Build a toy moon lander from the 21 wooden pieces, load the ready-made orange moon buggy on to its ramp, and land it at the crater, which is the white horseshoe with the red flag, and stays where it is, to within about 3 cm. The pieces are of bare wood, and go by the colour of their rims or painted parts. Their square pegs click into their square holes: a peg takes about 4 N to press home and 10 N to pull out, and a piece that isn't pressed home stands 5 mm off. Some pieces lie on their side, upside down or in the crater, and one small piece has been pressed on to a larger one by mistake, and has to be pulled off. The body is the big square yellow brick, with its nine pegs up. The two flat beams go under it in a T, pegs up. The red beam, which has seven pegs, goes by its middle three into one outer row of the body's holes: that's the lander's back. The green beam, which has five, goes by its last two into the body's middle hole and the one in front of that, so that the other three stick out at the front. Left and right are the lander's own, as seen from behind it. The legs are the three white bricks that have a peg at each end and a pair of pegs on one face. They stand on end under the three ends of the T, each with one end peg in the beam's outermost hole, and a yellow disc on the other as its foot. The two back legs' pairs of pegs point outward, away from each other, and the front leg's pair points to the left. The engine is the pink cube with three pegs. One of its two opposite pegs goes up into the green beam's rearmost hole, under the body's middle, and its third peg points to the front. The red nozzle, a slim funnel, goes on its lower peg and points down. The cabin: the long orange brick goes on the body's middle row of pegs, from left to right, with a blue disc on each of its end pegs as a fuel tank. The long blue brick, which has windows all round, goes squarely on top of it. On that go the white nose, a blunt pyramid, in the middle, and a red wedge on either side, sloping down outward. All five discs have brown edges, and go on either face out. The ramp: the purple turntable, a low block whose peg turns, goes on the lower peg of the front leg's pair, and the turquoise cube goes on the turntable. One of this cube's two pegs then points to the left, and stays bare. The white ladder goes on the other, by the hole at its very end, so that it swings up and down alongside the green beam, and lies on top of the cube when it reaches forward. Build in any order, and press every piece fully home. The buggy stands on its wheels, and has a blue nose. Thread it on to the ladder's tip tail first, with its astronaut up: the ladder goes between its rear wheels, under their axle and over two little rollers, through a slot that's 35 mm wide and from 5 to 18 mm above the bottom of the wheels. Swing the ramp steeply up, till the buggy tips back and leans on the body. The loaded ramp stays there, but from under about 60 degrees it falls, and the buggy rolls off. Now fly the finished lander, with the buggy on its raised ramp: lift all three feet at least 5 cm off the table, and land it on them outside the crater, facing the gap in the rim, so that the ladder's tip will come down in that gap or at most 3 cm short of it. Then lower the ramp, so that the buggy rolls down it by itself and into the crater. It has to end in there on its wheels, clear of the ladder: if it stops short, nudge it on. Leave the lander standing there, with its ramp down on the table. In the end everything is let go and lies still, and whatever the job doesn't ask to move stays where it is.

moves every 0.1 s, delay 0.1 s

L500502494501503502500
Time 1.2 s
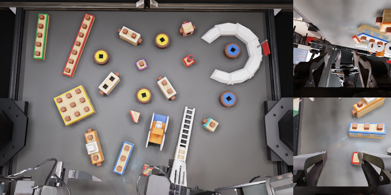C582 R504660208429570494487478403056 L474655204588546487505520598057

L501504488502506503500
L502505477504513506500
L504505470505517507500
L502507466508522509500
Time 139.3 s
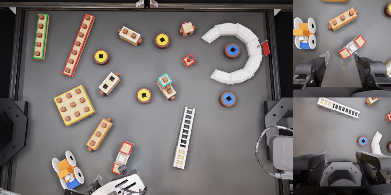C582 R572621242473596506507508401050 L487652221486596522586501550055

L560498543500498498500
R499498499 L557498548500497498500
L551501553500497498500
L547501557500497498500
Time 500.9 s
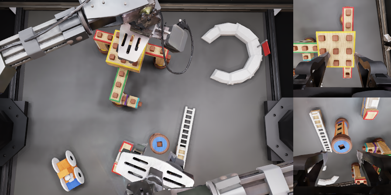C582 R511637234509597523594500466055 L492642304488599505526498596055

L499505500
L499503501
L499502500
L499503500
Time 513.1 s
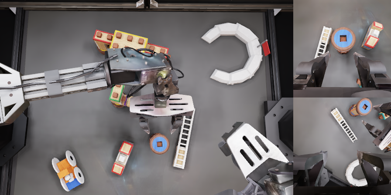C582 R546613236486599504565512425055 L513651244504587451400502495053

L498505499
L498506499
L498506500
L499504501
L500503500
L500503500
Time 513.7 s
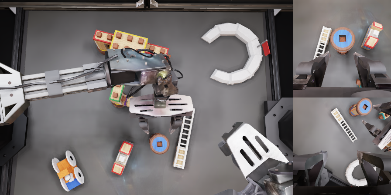C582 R546613236486599504565512425055 L512652244503587450400501495053

hold
hold
hold
hold
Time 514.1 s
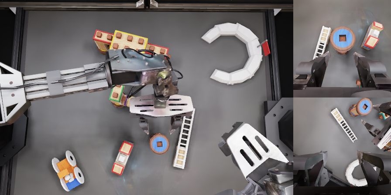C582 R546613236486599504565512425055 L512653244503587450400501495053

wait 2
L500506497
L500512494
L500516491500499500500
L500516490
L500514490
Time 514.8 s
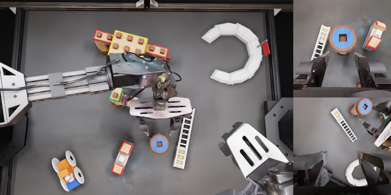C582 R546613236486599504565512425055 L512657242504587450400501493053

L500509493
L500508494
L500508495
L500507495
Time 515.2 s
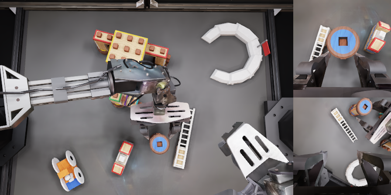C582 R546613236486599504565512425055 L513661240504587450400500493053

L500506496
L499506495
L499507495
L499505497
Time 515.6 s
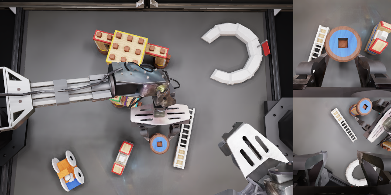C582 R546613236486599504565512425055 L513662239504587450400500493053

L499502497
L499501498
L500500498
hold
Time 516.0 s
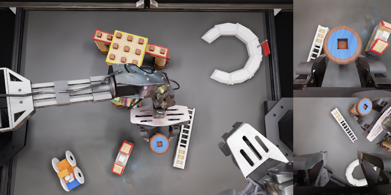C582 R546613236486599504565512425055 L513663238504587450400500493053

hold
hold
hold
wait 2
L500500500500500500460
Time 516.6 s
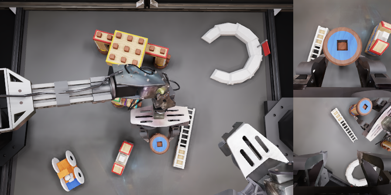C582 R546613236486599504565512425055 L512663238504587450400500493053

L500501501500500500460
L500500500500500500460
L500500500500500500469
L500500500500500500469
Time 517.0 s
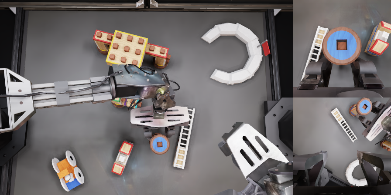C582 R546613236486599504565512425055 L512663238504587450400500494031

L500500500500500500469
L501492500
L500484500
L501470505500503495490
L501458509499507489490
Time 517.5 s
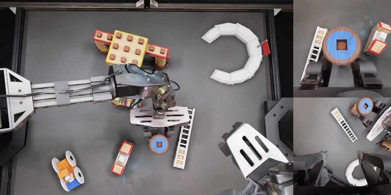C582 R546613236486599504565512425055 L511662238501586450400499495031

L501453519498514479490
L500455529497518472490
L498464537499518470490
L495471538500517470490
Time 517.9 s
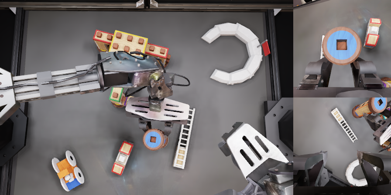C582 R546613236486599504565512425055 L511650244513583446406528519031

L494474535502517469490
L494475534504516468490
L493475534507515468490
L493475536508515467490
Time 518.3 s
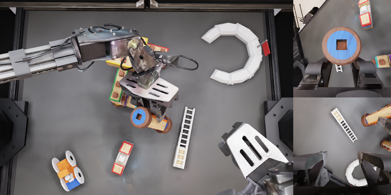C582 R546613236486599504565512425055 L509644256531577444430558542031

L492476537511514468490
L491477537512513468490
L490478537515512469490
L489478537516511469490
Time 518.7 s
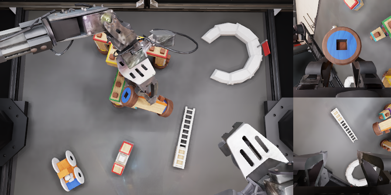C582 R546613236486599504565512425055 L506639268548570447467570563031

L488478538519509470490
L487479538520508471490
L486480539522507473490
L485481539524507474490
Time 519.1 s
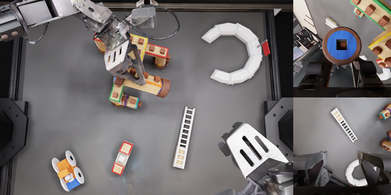C582 R546613236486599504565512425055 L502634280564562455502557582031

L484481538525506476490
L482483536525504478490
L483485533523503481490
L485488529521502484490
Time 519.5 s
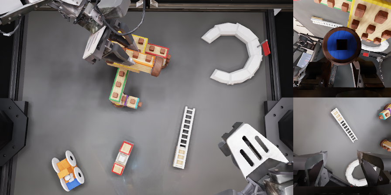C582 R546613236486599504565512425055 L496630292577556468522524594031

L487494524517500488490
L489499520514500490490
L492506514510499493490
L493511511506499495490
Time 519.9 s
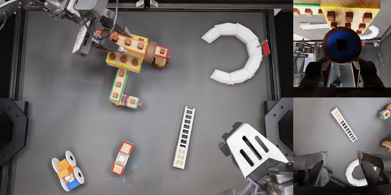C582 R546613236486599504565512425055 L493630299582552476527502596031

L495512507503498497490
L497512506
L498512504
L498512503
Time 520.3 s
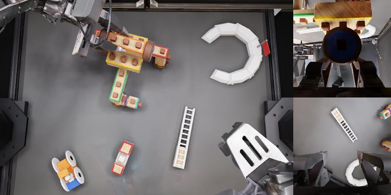C582 R546613236486599504565512425055 L492633299584550478527497596031

L498509504
L498506504498498501490
L499505504
L499505503
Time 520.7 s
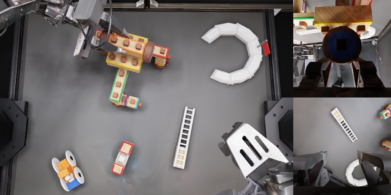C582 R546613236486599504565512425055 L492635299584550478527497596031

L498504504
L498503504
L499502503
L499501502
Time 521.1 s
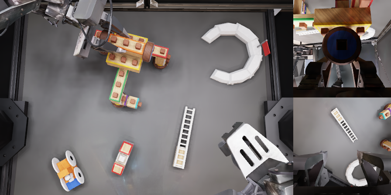C582 R546613236486599504565512425055 L492635300584551479526498597031

hold
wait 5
L499502501499499501490
L498504502
L498504502
